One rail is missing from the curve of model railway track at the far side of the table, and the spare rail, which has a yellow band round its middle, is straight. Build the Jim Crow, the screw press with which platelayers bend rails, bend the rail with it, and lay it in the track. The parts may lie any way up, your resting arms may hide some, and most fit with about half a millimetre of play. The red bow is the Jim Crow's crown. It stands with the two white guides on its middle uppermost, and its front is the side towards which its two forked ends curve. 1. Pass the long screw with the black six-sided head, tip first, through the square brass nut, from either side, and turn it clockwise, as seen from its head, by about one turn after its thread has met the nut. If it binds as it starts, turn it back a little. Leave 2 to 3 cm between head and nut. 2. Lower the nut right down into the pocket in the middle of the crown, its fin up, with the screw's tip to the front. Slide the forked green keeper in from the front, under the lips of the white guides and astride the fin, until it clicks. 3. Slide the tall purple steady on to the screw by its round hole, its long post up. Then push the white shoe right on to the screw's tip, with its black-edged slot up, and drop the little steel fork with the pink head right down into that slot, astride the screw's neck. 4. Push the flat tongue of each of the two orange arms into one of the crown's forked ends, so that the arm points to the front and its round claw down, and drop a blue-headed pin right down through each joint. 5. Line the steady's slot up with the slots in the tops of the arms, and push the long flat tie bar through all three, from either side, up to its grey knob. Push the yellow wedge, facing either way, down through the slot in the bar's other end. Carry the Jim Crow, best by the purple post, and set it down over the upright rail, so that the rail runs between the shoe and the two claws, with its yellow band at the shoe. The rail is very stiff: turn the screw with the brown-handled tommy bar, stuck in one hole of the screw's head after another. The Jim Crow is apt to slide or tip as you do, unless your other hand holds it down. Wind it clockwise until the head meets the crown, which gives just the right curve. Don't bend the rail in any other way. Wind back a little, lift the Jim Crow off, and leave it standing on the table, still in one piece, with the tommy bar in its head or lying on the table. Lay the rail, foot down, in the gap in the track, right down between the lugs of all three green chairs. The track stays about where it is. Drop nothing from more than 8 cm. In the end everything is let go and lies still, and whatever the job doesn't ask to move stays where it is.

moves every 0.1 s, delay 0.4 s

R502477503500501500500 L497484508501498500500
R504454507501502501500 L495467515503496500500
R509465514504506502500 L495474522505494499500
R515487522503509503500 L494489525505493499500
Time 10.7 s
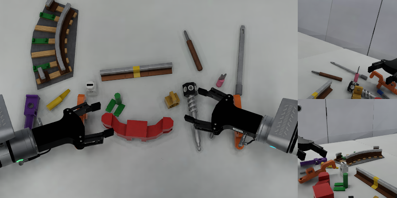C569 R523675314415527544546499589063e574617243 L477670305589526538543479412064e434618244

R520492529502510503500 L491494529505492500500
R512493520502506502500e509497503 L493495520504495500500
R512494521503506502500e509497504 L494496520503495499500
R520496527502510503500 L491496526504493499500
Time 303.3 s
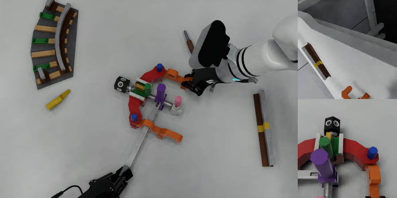C569 R522691334455587520540499592014e561577284 L488688281570536562436570531016e409609237

L500500500500500500508
L500500500500500500505
hold
hold
hold
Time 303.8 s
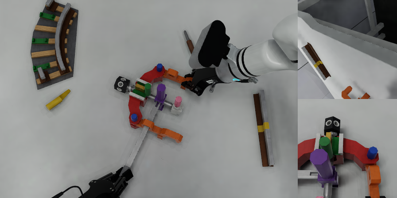C569 R522691334455587520540499592014e561577284 L488688280570536562436570531017e409610237

L496500491
L492500482
L492503481
L493505487
L497503493501500501477
L500501497501500500477
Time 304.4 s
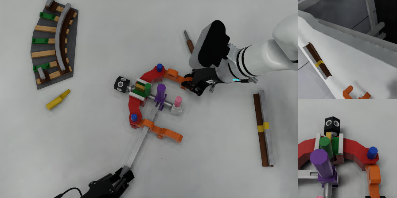C569 R522691334455587520540499592014e561577284 L488687280570536562436571531023e409610236

L500500499500500500489
hold
hold
L498502500
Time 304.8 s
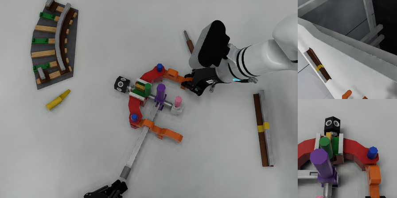C569 R522691334455587520540499592014e561577284 L486689274570536562436570531012e409610232

L501501505
L504501510
L506499513
L506499511
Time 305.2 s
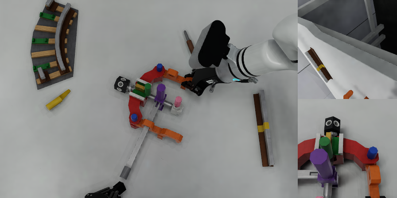C569 R522691334455587520540499592014e561577284 L486688274570536562436570531000e409610232

L506499508
L504499504
L504499504
L504499506
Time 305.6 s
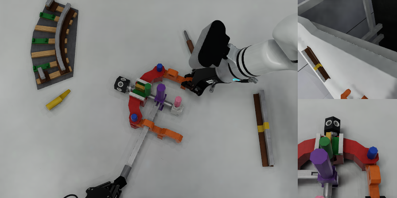C569 R522691334455587520540499592014e561577284 L487689277569536562435570531000e409610234

L505499507
L505499506
L504499504
L503499502
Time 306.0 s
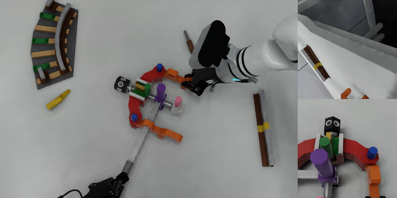C569 R522691334455587520540499592014e561577284 L488689279569536562435570531000e410610236

L502499501
hold
hold
hold
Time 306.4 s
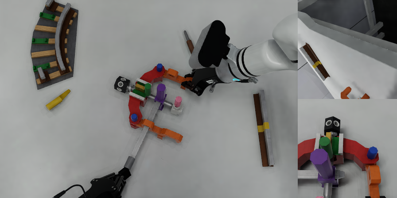C569 R522691334455587520540499592014e561577284 L489689281569536562435570531000e410610237

L504500506
L508501511500499500500
L509500514
L507500512
L504500509
L503500507
L503500506
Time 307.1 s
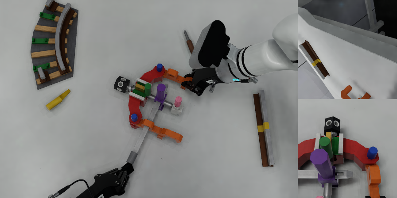C569 R522691334455587520540499592014e561577284 L491689284569536563436570531000e411611238

L502500504
L502500504
L502500505
L502500504
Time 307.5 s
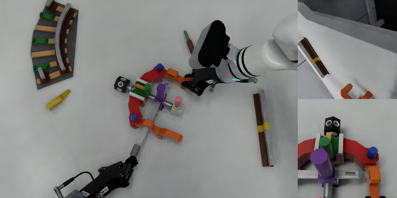C569 R522691334455587520540499592014e561577284 L493689288569536563435570531000e412611240

L502501504
L502501506
L502500505
hold
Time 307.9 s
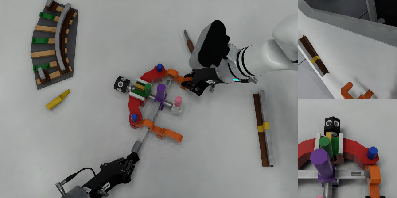C569 R522691334455587520540499592014e561577284 L494689290569536563436570531000e413611241

hold
hold
hold
L501500503
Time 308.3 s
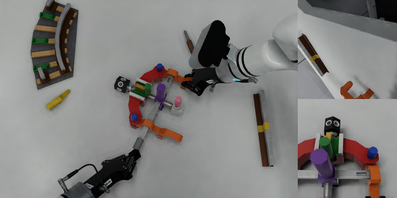C569 R522691334455587520540499592014e561577284 L494689291569536563436570531000e414611242

L502500505
L502499505500501500500
L502500505
L502500506
L502500506
L502500504
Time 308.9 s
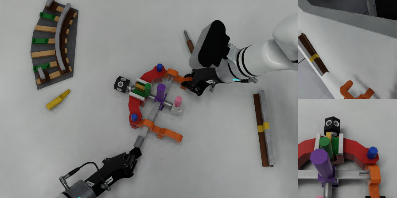C569 R522691334455587520540499592014e561577284 L495689293569536563436570531000e414611243

hold
hold
hold
hold
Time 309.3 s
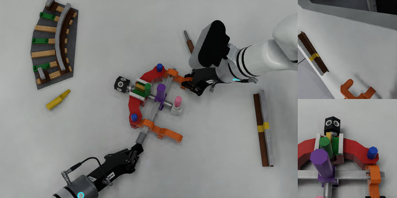C569 R522691334455587520540499592014e561577284 L496689295570536562436570531000e415611245

L501500503
L502500505
L503500506
L503500505
L503500506
L503500506
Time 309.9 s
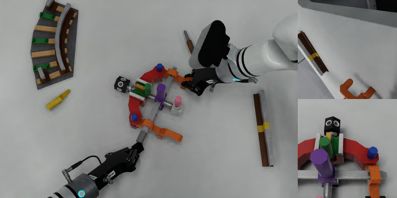C569 R522691334455587520540499592014e561577284 L496689296570536562436570531000e415611245

L502500503
hold
hold
hold
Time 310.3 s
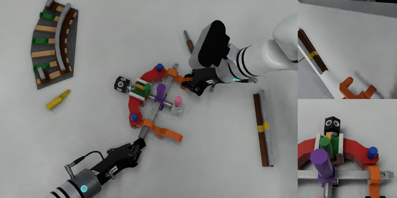C569 R522691334455587520540499592014e561577284 L497689298570536562436570531000e416611246

R500500500500500500521 L496500492
R500500500500500500521 L493500485
R500500500500500500517 L482497495500502507533
L473493510500503515533
L466491519499504517525
L466492516498505517507
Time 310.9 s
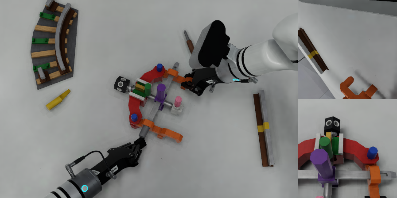C569 R522691334455587520540499592023e561577284 L497689297570536562436570531000e415610247

L467492517499505517500
L468491517498505516500
R502496499 L468491517498506517500
R505491498 L468490518498506517500
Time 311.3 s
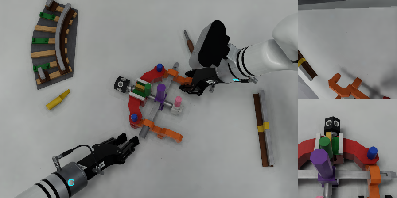C569 R522691334455587520540499592033e561576284 L488686299565549558425557535032e405601250

R508486500 L469489518497507516500
R509483501 L470488520498508515500
R509482500 L471487522499508515500
R509481500 L472487520498509515500
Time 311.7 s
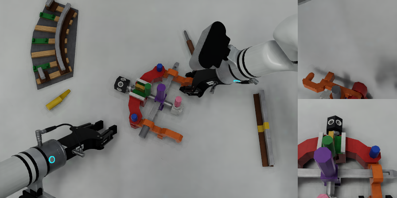C569 R522691333455587520540500592033e561576284 L477683305557564552418540540033e398588257

R506475495503497502495 L477487519498508513500
R502468490505493504495 L480489517499507511500
R503465488505493504500 L482491514499507510500
R505478496503497502500 L488494509500504506500
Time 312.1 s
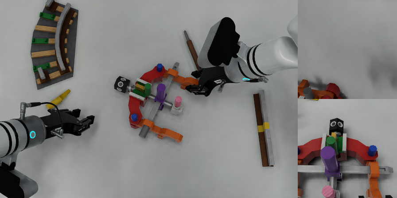C569 R525684331455587519539500592033e565567286 L463680311545579541416522549033e401568271

R504479495506498502500 L488494510499504506500
R501472488509496502500 L483494509497505508500
R505468486509499503500 L480491514498506509500
R508467489512501502500 L479492513497508510500
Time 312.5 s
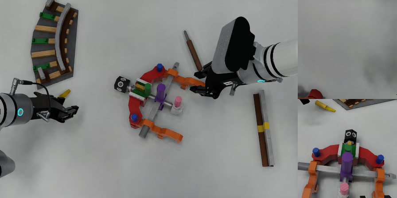C569 R525673326449584519531497595029e574556285 L455677316536587535418511557033e407556276

R509469487514502502500 L477492514496509511500
R513479489510503500500 L482492512497507509500
R518488488508505499500 L491496506499503504500
R510487489510504499500 L498499502
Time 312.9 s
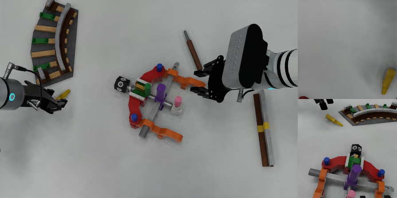C569 R523661321443578527524484596029e588551279 L449675319528592528422505562033e410551278

R509491486508504499500
R508497489504503499500
R503495492504502500500
R501493495506502499500e507523477
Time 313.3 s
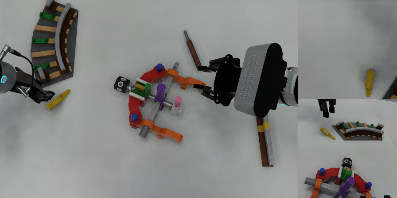C569 R524649318442570542526467591029e609559263 L443673323522595523427500568033e412549279

R500495494505501500500e505522479
R501497494503502500500
R502496495503502500500
R500495495504501500500
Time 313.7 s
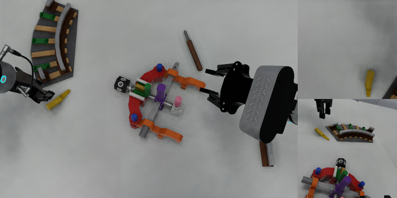C569 R526646315444567549528460587029e616568252 L443673323522595523427500568033e411549278

R501496496504501500500
R500496497503501500500
R500498498
hold
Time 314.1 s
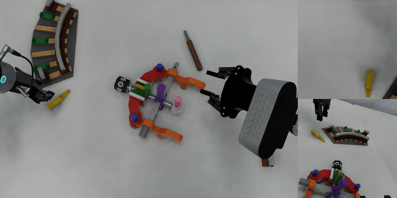C569 R526643313446563555530453583029e617576245 L443673323521595523427500568033e411549278

hold
hold
L500514501501501500500
L501529502501503500500
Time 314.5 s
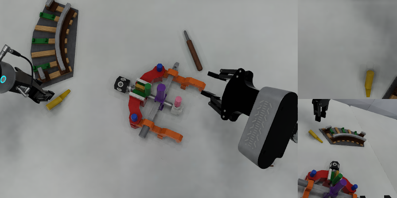C569 R526642312446561558531450581029e618579241 L443673323521595523427500568033e411549278

L503537499500503500500
L503524496
L504520497
L505520502500501500500
L505521499
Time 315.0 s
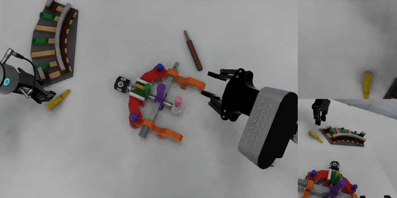C569 R526642312446561558531450581029e618579241 L443679325522594525429498570033e411555279

L506518499
L504514500
L504511499
L504509498
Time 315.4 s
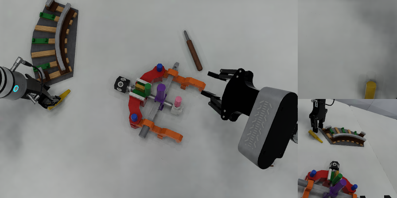C569 R526642312446561558531450581029e618579241 L443688326522594525429498571033e412564279

L504508499
L504508500
L503508500
L503507499
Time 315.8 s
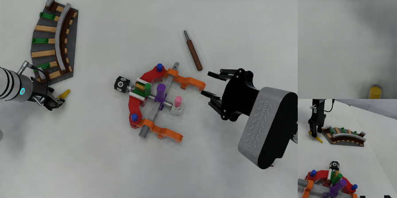C569 R526642312446561558531450581029e618579241 L444692326522595524429498571033e414569279

L503505498499501499491
L503503498499501499491
L501502498499500500470
L502501498500500500475
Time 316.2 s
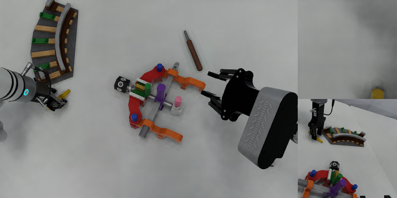C569 R526642312446561558531450581029e618579241 L445695327522595524430498571033e414572279

L502501499500500500487
L502501499500500500487
L501500499500500500487
hold
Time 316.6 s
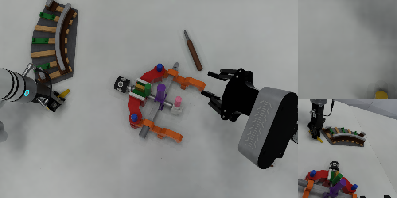C569 R526642312446561558531450581029e618579241 L445696327522595523430499572015e414574278

hold
hold
hold
L503489500499497498490
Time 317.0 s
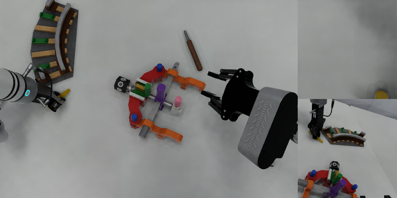C569 R526642312446561558531450581029e618579241 L445696327522595524430498571014e415574279

L507477500497493495490
L512476504497489493490
L516481505496486491490
L521485503495486490490
L520487503495485490490
L521488501494486490490
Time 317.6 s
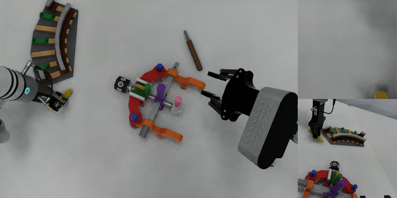C569 R526642312446561558531450581029e618579241 L448691325525594522425504566014e413570279

L522488502493486490490
L520489502493486491490
L521490502493486491490
L524489502492486490490
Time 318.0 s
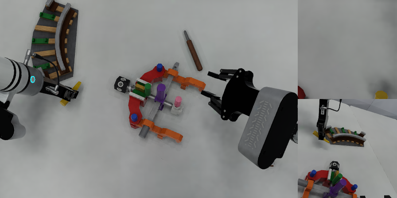C569 R526642312446561558531450581029e618579241 L457685326534592521415520549014e412568279

L524489502492486490490
L523489502492487491490
L523489501491487491490
L523489502491487490490
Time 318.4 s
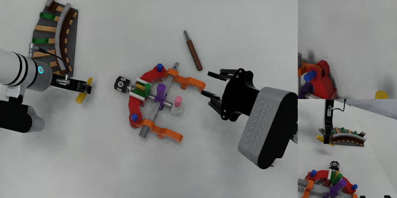C569 R526642312446561558531450581029e618579241 L465681326542589519411537527014e413568279

L523489502491487490490
L523490501490487491490
L523489501490488491490
L524488502490488491490
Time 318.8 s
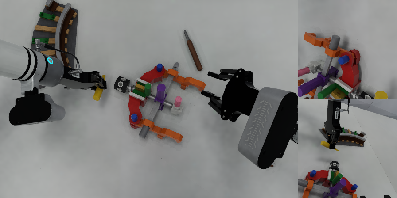C569 R526642312446561558531450581029e618579241 L474677327549585517413549506014e414569279

L523489502489488491490
L524489502489489491490
L524489502488489492490
L525489501488489492490
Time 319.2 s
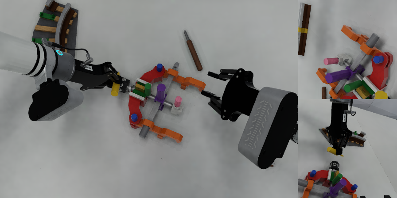C569 R526642312446561558531450581029e618579241 L484672327558580515423560479014e416570280

L525488502489489491490
L524489501488490491490
L523489501487490492490
L522489501488491493490
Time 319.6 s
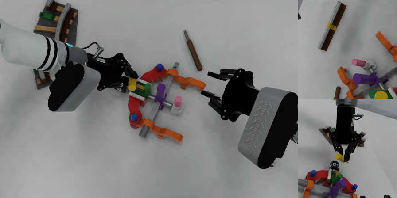C569 R526642312446561558531450581029e618579241 L492669327565575513435563458014e418572281

L520490501490492494490
L516493501492494495490
L509496501496497497490
L507496501497497497490
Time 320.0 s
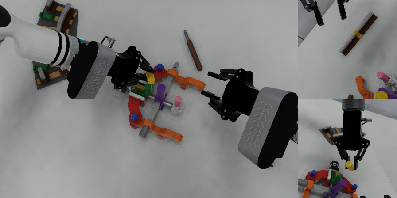C569 R526642312446561558531450581029e618579241 L502664327572569510452560435014e422574282

L508495502496497497490
L508496501496497497490
L508496501496497498490
L507496501496497498490
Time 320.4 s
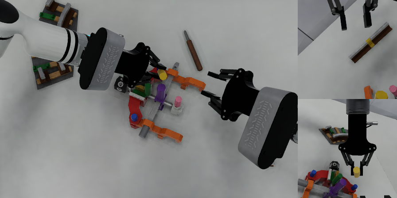C569 R526642312446561558531450581029e618579241 L507661328575565509461555427014e425575283

L507496502497497497490
L506497502497497498490
L504498501
L501499501
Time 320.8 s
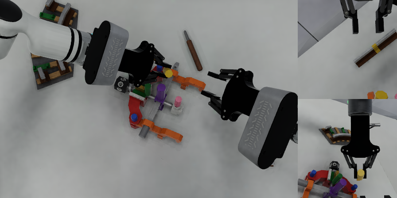C569 R526642312446561558531450581029e618579241 L510660327577563508465552422014e426576283

hold
hold
hold
hold
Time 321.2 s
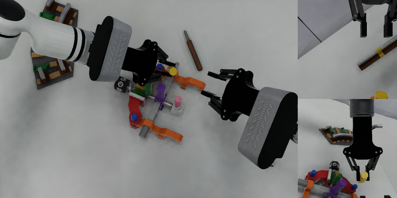C569 R526642312446561558531450581029e617579242 L512659328578562508469550419014e427576283

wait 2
R489507508
R478513515
R479509512
R479508511501498501500
R481512514e482523510
R481510512e482523508
R484509508
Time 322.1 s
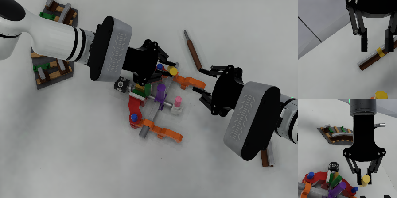C569 R523645315447562558531450581029e615583245 L512659328578562508469550419014e427576283

R489509508
R491508507
R492506506
R494504504
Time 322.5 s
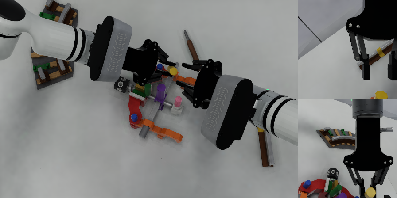C569 R515649320446561558530449581029e608591249 L512659328578562508469550419014e427576283

R496503504e494509499
R496504504e493509498
R496506503
R496506503
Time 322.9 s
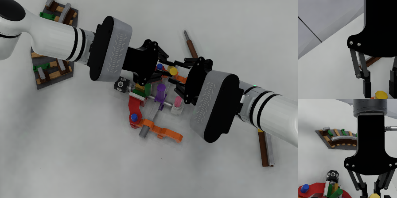C569 R512652323446561558531450581029e604594251 L512659328578562508469550419014e427576283

R496503502
R497501501500499500471
R499500500500500499471
R500501500500500499483e499503498
